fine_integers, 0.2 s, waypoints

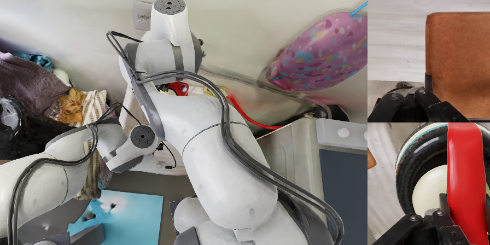R 492 -281 296, -3 -5 -100, 74 -67 1, 34. L 330 -161 50, 10 -2 -100, 31 95 1, 64. Camera 146 -153 983, 26 -20 -94, -25 -96 14
49170,-28069,29609,28445,12616,-762,3359,32961,-16064,4982,4856,30040,-28,6415

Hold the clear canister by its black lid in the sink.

48684,-28033,21854,28517,12279,-973,0,32881,-13382,2706,2643,32122,481,2407
